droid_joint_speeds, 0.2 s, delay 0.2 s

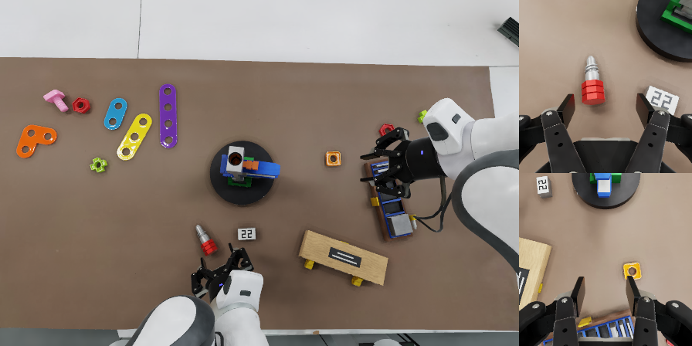R joints 5 1 1 -114 30 117 -90, 559 -242 203, 1 44 -90, 100 -9 -3, 49. L joints -45 -7 -13 -143 42 130 -109, 359 103 81, 46 28 -84, 44 -89 -6, 74. Camera 459 9 765, 16 -2 -99, 0 -100 2

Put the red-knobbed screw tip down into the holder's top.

[0.00, 0.01, 0.00, 0.01, 0.00, 0.00, 0.00, 0.45, 0.03, 0.10, -0.01, 0.00, 0.07, 0.02, -0.15, 0.15]
